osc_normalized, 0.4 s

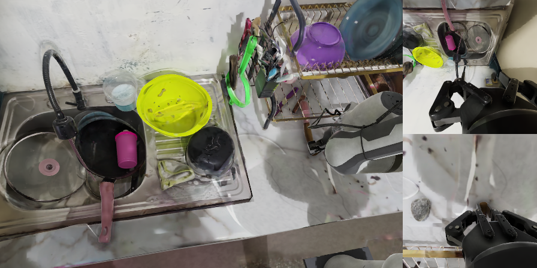R 387 -435 19, 9 2 -100, -3 100 2, 21. L 350 434 400, 49 -3 -87, 1 100 -3, 87. Camera 127 58 794, 43 -14 -89, -17 -98 7

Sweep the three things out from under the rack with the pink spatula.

[0.111, -0.021, 0.018, -0.007, -0.045, 0.000, 1.00, 0.000, 0.000, 0.000, 0.000, 0.000, 0.000, -1.00]
